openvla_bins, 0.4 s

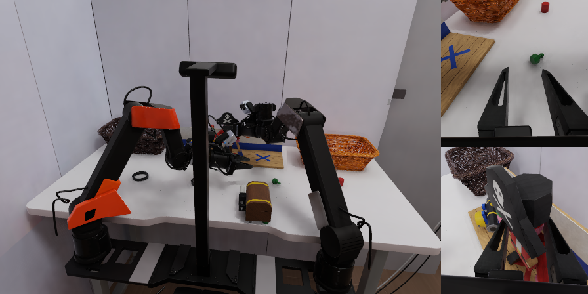R 30 -82 1116, -75 -13 64, 66 -20 73, 36. L 96 55 956, 94 13 32, 23 46 -86, 36. Camera 520, 1 -91 -41

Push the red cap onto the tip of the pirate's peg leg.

128 129 128 129 127 127 145 128 128 128 128 128 128 100
